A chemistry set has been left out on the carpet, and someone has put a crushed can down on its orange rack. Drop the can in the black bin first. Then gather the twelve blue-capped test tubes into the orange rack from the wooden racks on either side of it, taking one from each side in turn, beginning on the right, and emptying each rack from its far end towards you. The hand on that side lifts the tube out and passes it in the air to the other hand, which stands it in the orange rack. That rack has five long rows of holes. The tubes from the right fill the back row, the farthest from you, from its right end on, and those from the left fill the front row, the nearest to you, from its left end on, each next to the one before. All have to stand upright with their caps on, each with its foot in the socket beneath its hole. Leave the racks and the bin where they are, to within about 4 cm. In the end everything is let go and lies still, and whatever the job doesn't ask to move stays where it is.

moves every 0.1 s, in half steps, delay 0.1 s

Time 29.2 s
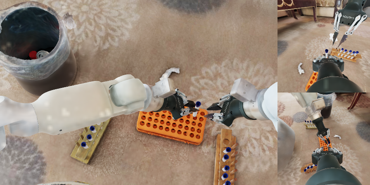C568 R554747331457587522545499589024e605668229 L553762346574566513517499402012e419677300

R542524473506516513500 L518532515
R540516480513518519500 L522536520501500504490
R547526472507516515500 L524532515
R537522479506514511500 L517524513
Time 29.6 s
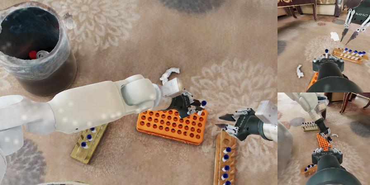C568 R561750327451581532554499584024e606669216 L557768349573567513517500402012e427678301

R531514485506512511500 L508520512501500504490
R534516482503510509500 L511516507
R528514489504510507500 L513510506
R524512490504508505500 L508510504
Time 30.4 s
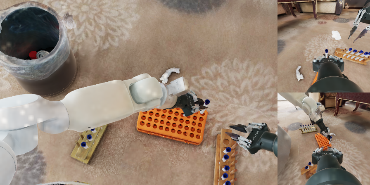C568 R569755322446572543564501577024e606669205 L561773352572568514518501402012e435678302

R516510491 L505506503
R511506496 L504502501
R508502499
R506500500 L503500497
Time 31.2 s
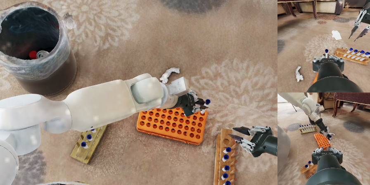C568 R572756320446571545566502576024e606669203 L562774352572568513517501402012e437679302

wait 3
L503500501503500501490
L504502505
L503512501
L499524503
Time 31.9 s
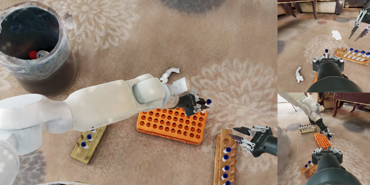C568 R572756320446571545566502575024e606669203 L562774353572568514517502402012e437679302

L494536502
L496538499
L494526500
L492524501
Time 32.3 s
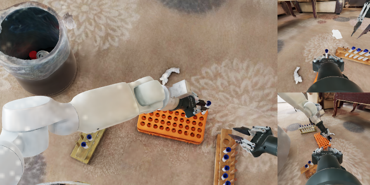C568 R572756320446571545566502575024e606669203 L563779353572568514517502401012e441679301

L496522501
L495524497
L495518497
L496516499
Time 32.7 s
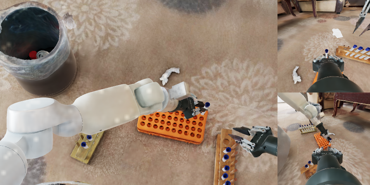C568 R572756320446571545566502575024e606669203 L563783353572568514517502402012e444680301

L497516499
L496520499
L496520499
L496514499
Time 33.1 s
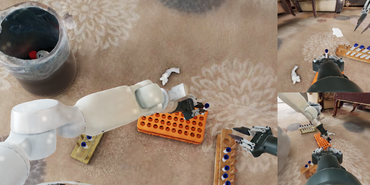C568 R572756320446571545566502575024e606669203 L563785353572568514517502402012e445680300

L496508499
L496504499
L497504499
L497504499
L497504499
hold
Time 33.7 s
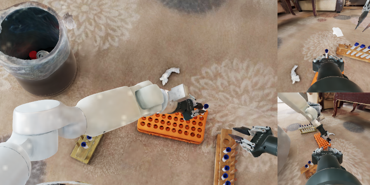C568 R572756320446571545566502575024e606669203 L562786353572568514517502402012e446680300

hold
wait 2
L500500500501500502514
L500500500501500502514
L500498500500500500512
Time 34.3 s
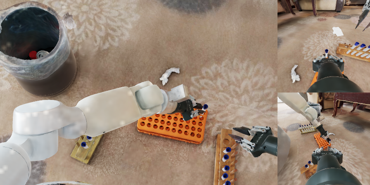C568 R572756320446571545566502575024e606669203 L562787353571569514517503402017e446681300

L500496500
L489486499
L476478497
L450454496499502504500
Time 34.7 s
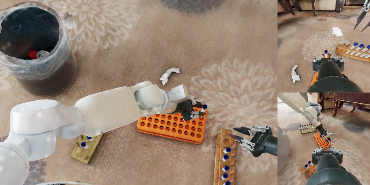C568 R572756320446571545566502575024e606669203 L561785352571569514517503402024e443680300

L439430487500508506500
L429416488503514509500
L428416486502518512500
L431438489501516510500
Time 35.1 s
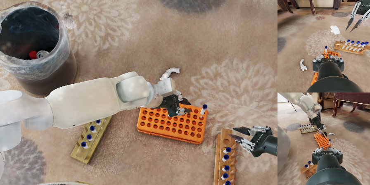C568 R572756320446571545566502575024e606669203 L546774351567574510511503401024e425675304

L435458496501514510500
L432474493501514510500
L460482501502508506500
L454492503502506506500
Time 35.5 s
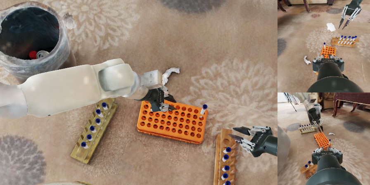C568 R572756320446571545566502575024e606669203 L533766350562578505502505400024e413667308

L442496496501510508500
L421496510502510512500
L454494507500506506500
L457496504500506506500
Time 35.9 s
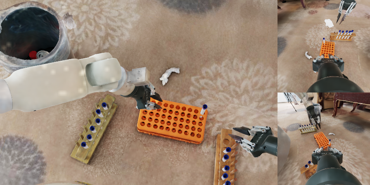C568 R572756320446571545566502575024e606669203 L523766350558581502496505400024e407663308

L441498501501510508500
L421498510501510510500
L452498508502506506500
L455498504502506506500
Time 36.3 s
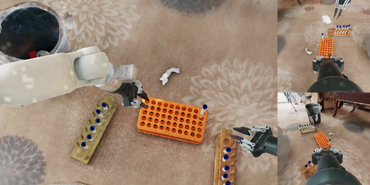C568 R572756320446571545566502575024e606669203 L510766351553585498489505401024e401658309

L441496501501510508500
L419496510501510510500
L452496508502506506500
L454500503500506506500
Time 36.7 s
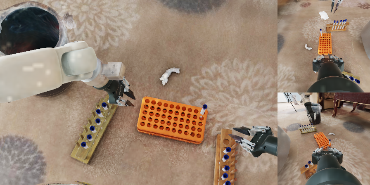C568 R572756320446571545566502575024e606669203 L499765351549587496483505402024e397653309

L443500500501510508500
L422502511502510512500
L452500508500506506500
L460504505499504504500e487496492
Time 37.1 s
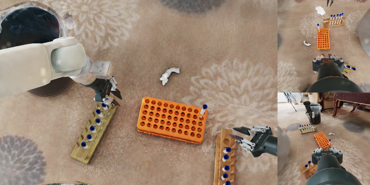C568 R572756320446571545566502575024e606669203 L489766351544590493477504403024e393650309

L455508504500506506500
L450508508503504508500
L462506506502504506500
L469504502
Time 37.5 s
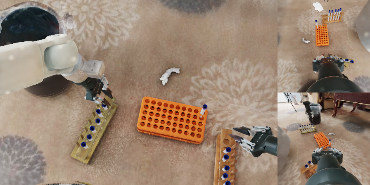C568 R572756320446571545566502575024e606669203 L480767352540591491472503404024e391649308

L476504504501502502500
L477504506501502504500
L480504503
L482504504501502502500
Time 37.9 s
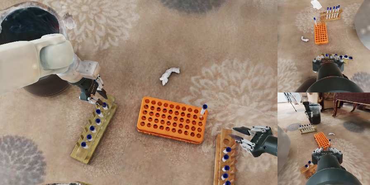C568 R572756320446571545566502575024e606669203 L476768352538592491470503404024e390648307

L480506503
L480504503499502504500
L484502503
L493500504
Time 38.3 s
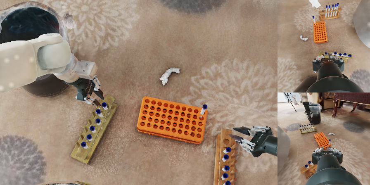C568 R572756320446571545566502575024e606669203 L473769352536593490469502405024e390647307

L497500503
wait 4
L504510501
L509518503
L515526499
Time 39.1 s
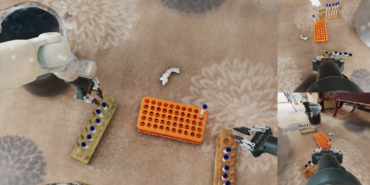C568 R572756320446571545566502575024e606669203 L473770353536593490469502405024e390648308

L511530496
L509528495
L507526496
L505516496500500500475
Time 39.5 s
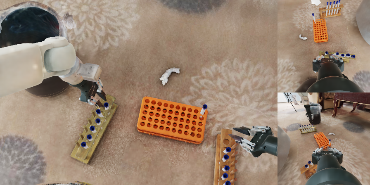C568 R572756320446571545566502575024e606669203 L475775353536593490469502405024e394650308

L503508497500500500475
L501504497500500500484
L501504497500500500488
R491500503 L499488498500500500488
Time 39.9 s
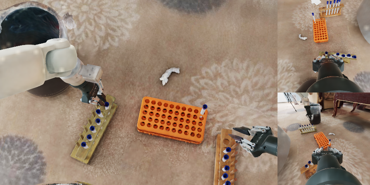C568 R572756320446571545566502575024e606669203 L476776353536593490469502405012e394651309

R483500506 L499472498500500500488
R463498510 L502444499
R450496515 L505428503
R453496511 L509436503
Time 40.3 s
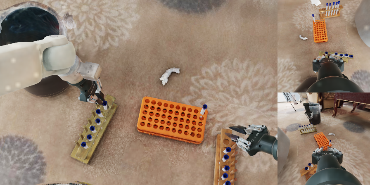C568 R568757322446571546566502575024e604670204 L475769352535593490469501405012e391648308

R450496515 L508436499
R442498517 L507430496
R438496516 L508432504e477484489
R444496515 L531444492501498497490e489496493
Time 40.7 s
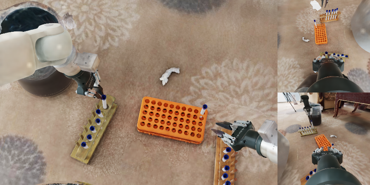C568 R557757325446571545566502575024e601674206 L475756352535593490469502405012e387643308

R445498518 L550454479
R441496518 L559458474
R442496517 L568472482
R444496516 L576488481499498498490
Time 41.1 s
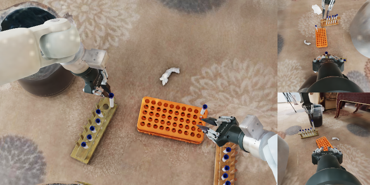C568 R547757328446571545566502575024e598677209 L483748350535593491471502404012e387642308

R442496517 L581496477
R463496510 L552496487
R463496510 L549496490
R456500515 L561498494
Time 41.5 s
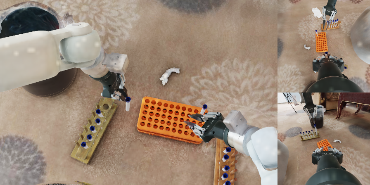C568 R538757331446571545566502575024e594680212 L495748346535593491472502404012e394646311

R440496516 L583496489501498497490
R463496510 L551496496
R473496507 L540496495
R475500508 L541500497
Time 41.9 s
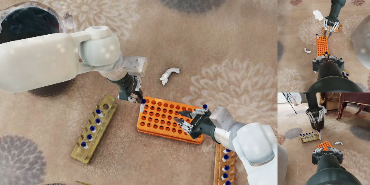C568 R530756333446571545566502575024e591683215 L506748345536593492473502404012e401649314

R469498508 L553496495
R475498506 L540496499
R483500506 L530498501
R486500503 L525498498
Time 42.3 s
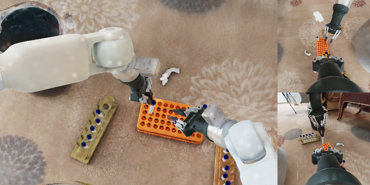C568 R525756335446571545566502575024e588684216 L514748344536593492473502404012e407651316

R491500503 L521498499
R491500503 L519498500
R491500503 L517498501e513488513
R492500503 L519496500e513486513
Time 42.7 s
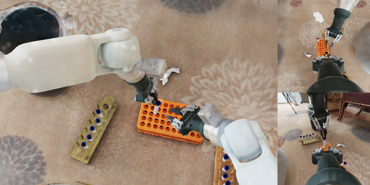C568 R523756336446571546566502576024e587685217 L518748343536593492473502404012e409652317

R492502501500498500500 L517498501500498500490
R494502502 L512500498
R498502501 L506500498
hold
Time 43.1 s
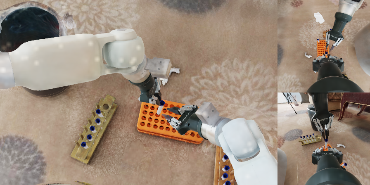C568 R522756336445571545565502576024e587685218 L520747343536593492474502404012e411651319

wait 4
R497500505501500504500
R495502510504500507500
R491506516507500508500
R487508519504502507500
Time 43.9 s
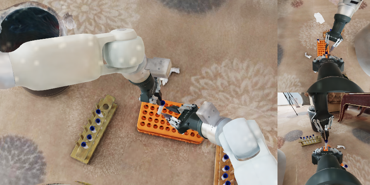C568 R520756338443568547564502577024e586686219 L520747343536593492474502403012e411651319

R485510518
R483506518 Le501482510
R489502512503500501475 Le502478512
R495502504500500500475 L497500503
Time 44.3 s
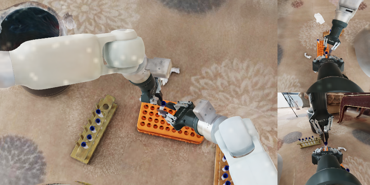C568 R518758341442566548565502576024e583687221 L521747343537593492475501403012e412650319

R503504501500500500484
R500502500500500500489
R500502500500500500489 L498500501500500500514
R499502498498500501489 L498500501500500500514e502476512
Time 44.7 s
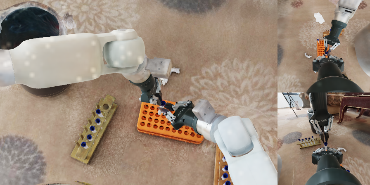C568 R517758342441565548565502576012e583687221 L521747343536593492474502403013e412648320

L498498501500500500512e502474512
L496498501
R496502501 L486488496
R494508500 L475476496
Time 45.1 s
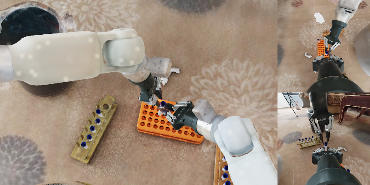C568 R517758341441565548565502576012e583687221 L520747344536593492474502403025e412646321

R489516497499500498490 L453482492501490489500
R484522497 L443492481500484481500e406482460
R482522496 L437508470497484484500e417480460
R479530494497500497490 L449510467497484484500
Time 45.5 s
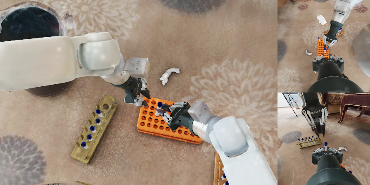C568 R514761341442566548565502576012e581688222 L510744343544590496482504402025e398643315

R475536496 L446516465497480480500
R475532496497500497490 L445520468496482482500
R477534495 L447518467496482482500
R475536496497500497490 L448516471499478477500
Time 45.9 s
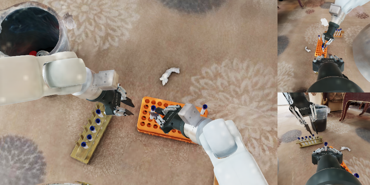C568 R510767341443568547565502576012e577690223 L499747338555583501494505400025e383642304

R475534494 L446520470496480482500
R482526496 L455518473495482485500
R489518499 L466510482497484486500
R491516499499500498490 L462514481498486488500
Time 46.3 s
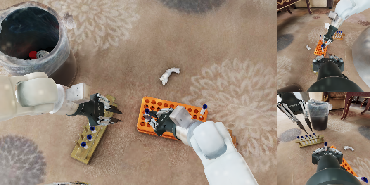C568 R506773340444569546565502576012e574691225 L490750333565576508507505400025e374639294

R493514498 L474508485499488490500
R493510498 L477510487496490493500
R496506499e507496508 L484506491496492495500
R496506499e509496509 L485508494499492496500
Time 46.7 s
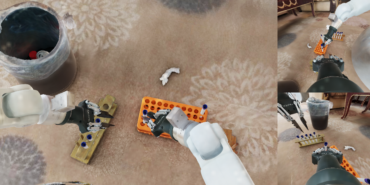C568 R504775340444570546565502576012e573691226 L484751331569572511513504401025e370637290

R499506498 L485506494498492494500
R501506497499500498490 L485506492498492494500
R500504500 L482508496499492496500
R500504500 L485508494497492497500
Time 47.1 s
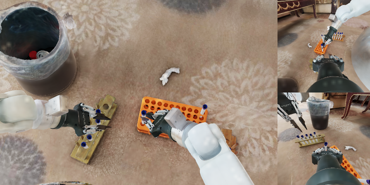C568 R503776339445570546565502576012e574691226 L482752330571569514515504401025e369636288

L491506499497494497500
L496504501
L497502503
hold
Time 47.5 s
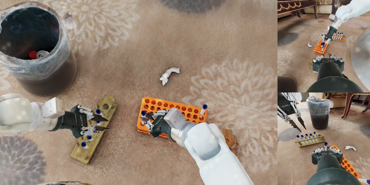C568 R503776339445570545565502576012e573691227 L481753329572568514517503401025e368636287

hold
hold
hold
hold
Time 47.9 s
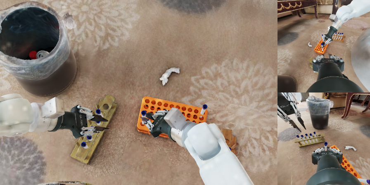C568 R503776339445570545565502576012e573691227 L480753329572568515518502402025e368636288

hold
R497508503497500499490
R494514506
R495522504
R502528499
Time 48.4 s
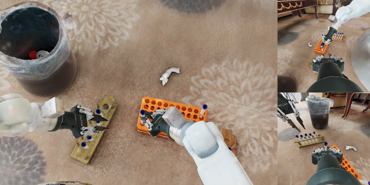C568 R502778340445571545565502576012e572691228 L480753329572568515518502402025e368636288

R503534497
R504534499
R501522497e504496513
R504518499e507494515
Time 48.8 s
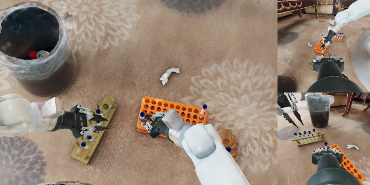C568 R502783340445571545565502576012e570691230 L480753329572568515519502402025e368636288

R504518499
R503522497
R499514498
R500512500
